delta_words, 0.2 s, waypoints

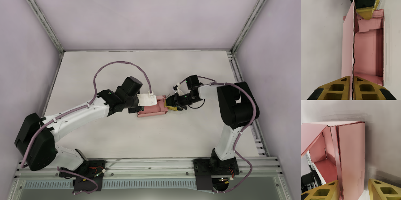R 92 823 423, -80 60 -3, 59 80 5, 30. L -37 709 394, 41 79 45, 13 44 -89, 1. Camera 852, 0 87 49, 100 0 0

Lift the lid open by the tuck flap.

R right 3 down 4 near 4 tipnear 1 cw 1 tipright 1 close 1 L down 4 near 1 tipleft 1 close 1
